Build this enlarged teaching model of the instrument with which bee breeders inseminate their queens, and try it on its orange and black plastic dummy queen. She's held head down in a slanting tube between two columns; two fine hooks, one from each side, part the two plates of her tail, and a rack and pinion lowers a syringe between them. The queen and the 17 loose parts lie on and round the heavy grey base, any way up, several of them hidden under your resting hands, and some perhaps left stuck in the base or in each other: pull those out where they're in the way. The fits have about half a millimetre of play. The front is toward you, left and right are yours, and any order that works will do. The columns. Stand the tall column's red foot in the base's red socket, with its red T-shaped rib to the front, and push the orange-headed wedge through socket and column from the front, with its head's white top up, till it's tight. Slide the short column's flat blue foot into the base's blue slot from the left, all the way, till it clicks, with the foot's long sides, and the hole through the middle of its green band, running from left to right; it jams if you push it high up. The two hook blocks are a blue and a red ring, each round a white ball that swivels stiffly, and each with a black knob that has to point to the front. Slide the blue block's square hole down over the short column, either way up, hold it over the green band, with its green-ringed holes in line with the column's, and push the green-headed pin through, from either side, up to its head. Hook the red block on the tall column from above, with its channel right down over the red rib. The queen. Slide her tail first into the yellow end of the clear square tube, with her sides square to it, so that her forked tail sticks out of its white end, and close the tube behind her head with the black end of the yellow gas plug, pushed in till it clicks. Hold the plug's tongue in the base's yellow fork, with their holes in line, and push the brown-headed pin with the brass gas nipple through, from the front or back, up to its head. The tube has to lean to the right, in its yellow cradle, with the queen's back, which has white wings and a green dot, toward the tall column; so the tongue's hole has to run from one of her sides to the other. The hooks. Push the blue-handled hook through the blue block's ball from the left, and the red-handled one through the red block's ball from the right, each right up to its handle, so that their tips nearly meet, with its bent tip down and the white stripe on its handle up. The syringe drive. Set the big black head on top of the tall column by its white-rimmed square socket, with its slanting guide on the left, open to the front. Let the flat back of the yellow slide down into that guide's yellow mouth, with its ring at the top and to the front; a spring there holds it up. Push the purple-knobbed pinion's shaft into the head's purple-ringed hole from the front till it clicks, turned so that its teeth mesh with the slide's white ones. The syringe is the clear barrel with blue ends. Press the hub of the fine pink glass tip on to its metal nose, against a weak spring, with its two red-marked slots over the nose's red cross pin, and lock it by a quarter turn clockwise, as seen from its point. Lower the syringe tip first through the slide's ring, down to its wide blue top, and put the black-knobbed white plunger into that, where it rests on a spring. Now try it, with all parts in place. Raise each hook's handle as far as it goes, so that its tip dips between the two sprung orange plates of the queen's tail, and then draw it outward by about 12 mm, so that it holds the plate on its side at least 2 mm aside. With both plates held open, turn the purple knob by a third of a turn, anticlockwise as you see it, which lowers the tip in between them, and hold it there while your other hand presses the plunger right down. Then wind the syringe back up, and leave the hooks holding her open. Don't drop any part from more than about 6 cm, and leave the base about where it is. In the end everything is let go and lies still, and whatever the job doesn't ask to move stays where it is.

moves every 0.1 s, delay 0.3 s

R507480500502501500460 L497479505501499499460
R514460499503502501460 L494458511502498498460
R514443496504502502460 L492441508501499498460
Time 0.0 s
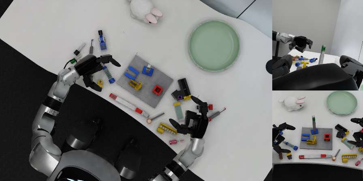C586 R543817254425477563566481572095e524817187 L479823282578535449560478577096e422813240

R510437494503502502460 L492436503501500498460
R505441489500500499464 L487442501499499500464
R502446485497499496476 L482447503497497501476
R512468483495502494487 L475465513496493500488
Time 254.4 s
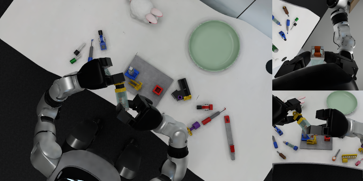C586 R493780257428539557439425474023e535800203 L490776276570571509571430502019e429804253

R500498501 L502500494
R500498502 L502500494
R501498502 L502500495
R501498502 L502500495
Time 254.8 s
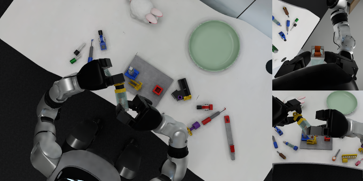C586 R493780256427539556439425474023e535800203 L490776275570571509571429503019e429804252

R501498502 L502500495
R501498502 L502500495
R501498502 L502500495
R501498503 L502500495
R501498503 L501500495
R501498503 L501500495
R502498503 L502500495
R502498503 L502500496
R502498503 L502500496
R501498503 L502500494
R501498503 L502500493
R502498503 L502500492
R502498503 L502501491501503500490
R502498503 L503500491501503500490
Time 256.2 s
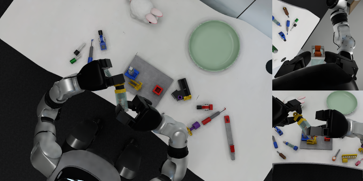C586 R492780256427539556439425473023e535800203 L490777275570571509571429504019e429805252

R502498503 L503500492501503501490
R502498504 L502500493502503501490
R502498504 L502500493502503500490
R502498504 L503500492502503500490
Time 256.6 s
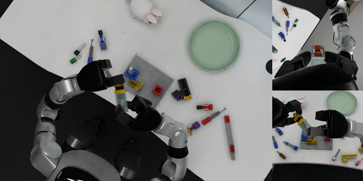C586 R492780256427539556439425473023e535800203 L490777274570571509571429504019e429805252

R502498504 L503500493502503500490
R502498504 L502500493502503500490
R502498504 L502500493502503500490
R502498504500503501490 L502500493502503500490
R502498504500503502490 L502500493502503500490
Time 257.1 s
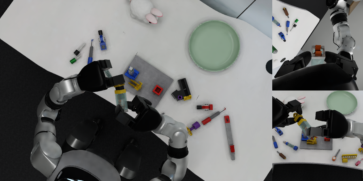C586 R492780256427539556439426473023e535800203 L490777274570571509571429504019e429805252

R503498504500503502490 L502500493501503500490
R503498504 L502500493501503500490
R503497504 L502499493501503500490
R503497505 L502499494502503500490
R503498505 L502499496501503501490
R503498505 L502499498501503502490
R503498505 L501498500501503502490
R503498504 L500498502
R503498504 L500498503500501502490
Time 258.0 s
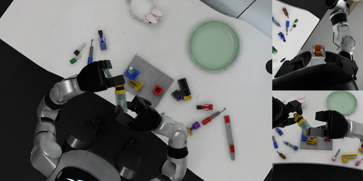C586 R492780256427539556439425473023e535800203 L490777274570571509571430503019e429805252

R503498503 L499498505
R502498503 L499498503500499504490
R502498502 L499499502499499505490
R502499501 L499499502499498506490
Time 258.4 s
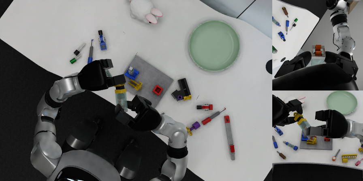C586 R492780256427538557440425474023e534800203 L491777275568573508573432501019e429803253

L498499503498498506490
L498499503499498504490
L497499503499498502490
L497500503
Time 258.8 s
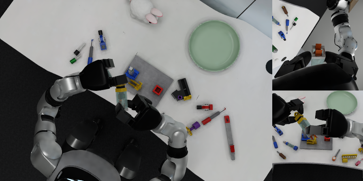C586 R492779257427538557440424474023e534800203 L491777275563577507577436501019e430802254

L497500503
L497499503
L498499503
L498499503
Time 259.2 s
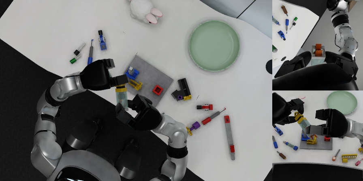C586 R493779257427538558440424474023e534800203 L491777274562578507578437502019e430801255

L498499503
L499499502
L499499502
L499499502
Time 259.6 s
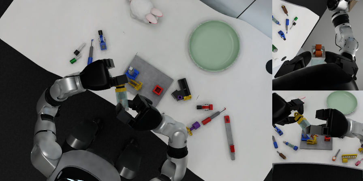C586 R493779257428538558440424474023e534800203 L491777275562578507579438502019e429801255

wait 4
L500500499
L501500498
L501500497
L501500496
L501501495
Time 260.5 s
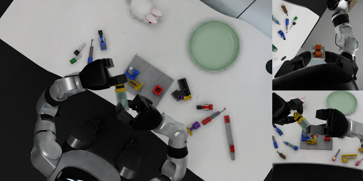C586 R493779257428537558440424474023e534800203 L490777275562578507578438503019e429801255

L502501494
L502501495
L502500496
L502500496
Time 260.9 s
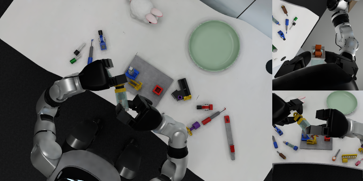C586 R493779257427538557440424474023e534800203 L490777275562578508578438504019e429801255

L502501496
L502500496
L502500497
L502500497
L502500497
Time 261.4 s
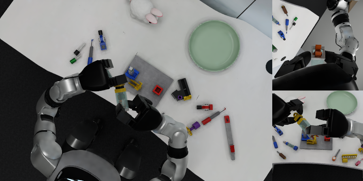C586 R493779257427538557440424474023e534800203 L490777274562578508578438504019e429801255

L502500497
L501500498
hold
hold
hold
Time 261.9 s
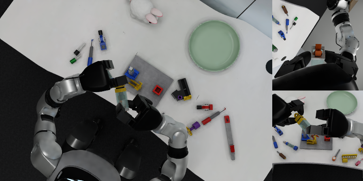C586 R493779257428538558440424474023e534800203 L491777273562578508578438503019e429802254

L500500500
L500500499
L500500497
L501501497
L501501497
L501501497
L501501497
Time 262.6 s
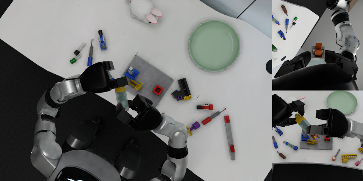C586 R493779257427537558440424474023e534800203 L491777273562578507578438503019e430802254

L501501497
L501501497
L501501497
L501501498
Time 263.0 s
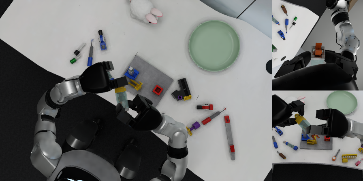C586 R493779257427537558440424474023e534800203 L491777273562578508578438504019e430802254

L501501498
L501501498
L501501498
L501501498
L501501498
L501501498
L501500498
L501500498
L501501497
L501501497
L501501496
L502501496
L502500496
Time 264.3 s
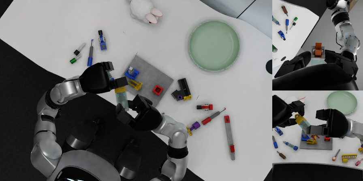C586 R493779257427538557440424474023e534800203 L491777273562578508578438504019e429802254

L502500496
L501500496
L501500497
L501500497
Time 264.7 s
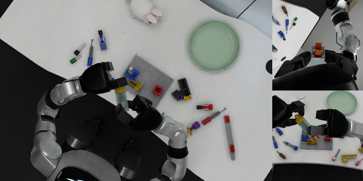C586 R493779257427538557440424474023e534800203 L491777272562578508578438505019e429802254

L501500497
L502500496
L502500496
L501500497
L501500497
L501500497
L502500496
L502500497
L501500500501502501521
L500499503501502500521
L500499502500502500517
R498498498 L498498507498498500510
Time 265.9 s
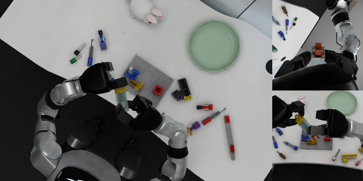C586 R493779257427538557440424474023e534800203 L491777272562578509578438505020e430802254

R498498497 L498498506498497500508
R498498497 L498499506499497500506
R499499498 L497500506499497500506
R499499498 L498500506499497500505
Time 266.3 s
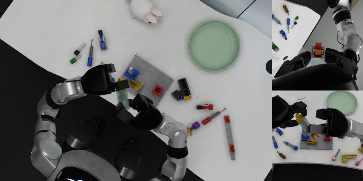C586 R493779258428538558440424476023e534800203 L492777271562578507579438500029e430802254

L498500505499497500505
L498500504499498500505
L499500503500499500505
L499500502500499500505
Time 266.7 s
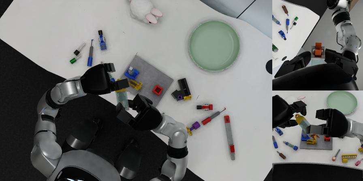C586 R493779257428538558440424474023e534800203 L491777272562578507578438502030e430802254

hold
hold
hold
hold
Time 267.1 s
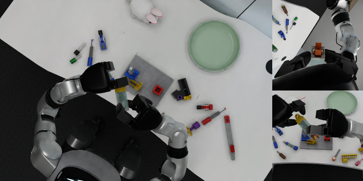C586 R493779257428538558440424474023e534800203 L491777273562578507578438503031e429802254

L495493499
L489487498
L484480498
L482477497499501500500
L473491505496493503500
L465506512493486505500
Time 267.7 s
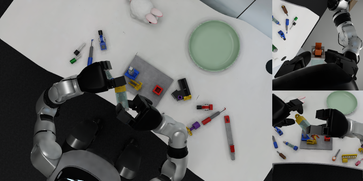C586 R493779257428538558440424474023e534800203 L488774273561579509579439504031e428800255

L460532517492479509500
L459550518493477512500
L456560512496476517500
L454559507499477519500
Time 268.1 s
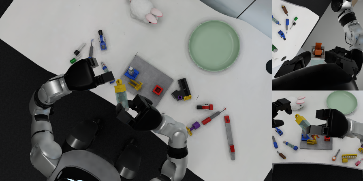C586 R493779257428538558440424474023e534800203 L476776276554583511581445519031e421800252

L453556494501482522500
L452554487501486525500
L454551474500492527500
L456549465499497528500
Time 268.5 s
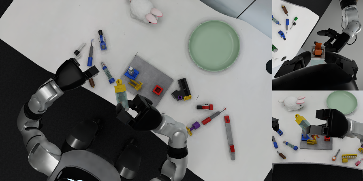C586 R493779257428538558440424474023e534800203 L460799279528594517582467546031e410806237

L478555476498497518500
L500563492497495509500
L529566498499500505500
L544566494501508507500
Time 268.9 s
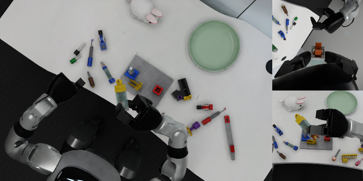C586 R493779257428538558440424474023e534800203 L444819269497599515584495554031e404809221

L535542492502509506500
L516522492500506504500
L504507494499502502500
L503503495
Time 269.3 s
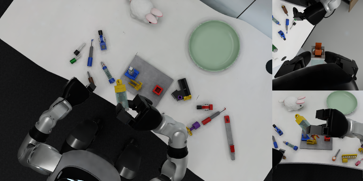C586 R493779257428538558440424474023e534800203 L456839269493598516586498552031e411815215

L502502496
L502501496
L502501497
L501501497
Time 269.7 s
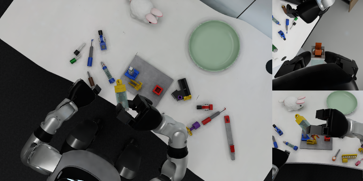C586 R493779257428538558440424474023e534800203 L456840268491598516586500550031e413816215

L501500498
hold
hold
hold
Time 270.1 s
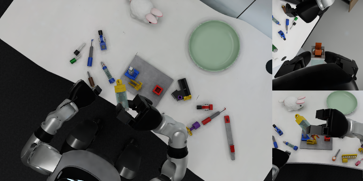C586 R493779257428538558440424474023e534800203 L457840267491598515586500550031e413817215

hold
L505503510500505500490
L509506520500509500490
L511510524499512500494
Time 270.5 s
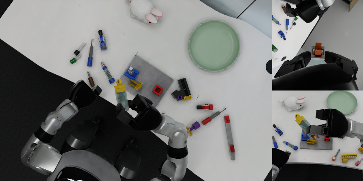C586 R493779257428538558440424474023e534800203 L457840267491598516587500550031e413816217

L509511521498510500500
L507509516498508500500
L503510510498505500500
L500511505
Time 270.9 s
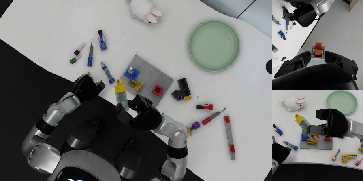C586 R493779257428538558440424474023e534800203 L460842275493598518592499540026e414816223

L499511503
L499509504
L499507505
L499507505
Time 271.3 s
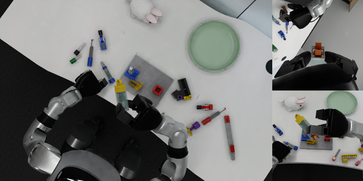C586 R493779257428538558440424474023e534800203 L461846276494599516593500536026e415816227

L499507505
L500507504
L500504504
L500502503
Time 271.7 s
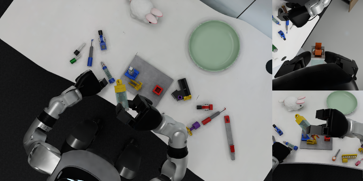C586 R493779257428538558440424474023e534800203 L461849277494599516594500535026e415816227

L499502502
L498501502
L498501502
L498501502
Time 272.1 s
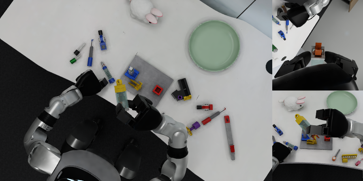C586 R493779257428538558440424474023e534800203 L461849278495598517594499535025e416816228

L498501502
L498501502
L498501501
L498501501
L498502501
L498501501
L498501501
L498501501500499500476
L498501501500499500476
L499501500500499500486
L499500500500500500489
L499500500500500500489
